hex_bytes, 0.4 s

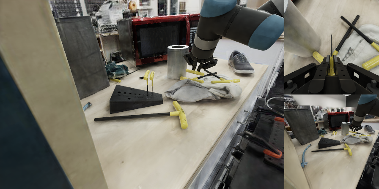R 223 215 582, 10 82 57, 87 21 -45, 7. Camera 293, -3 49 87, 100 7 0

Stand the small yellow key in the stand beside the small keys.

59D43358B66F441B2FFFF
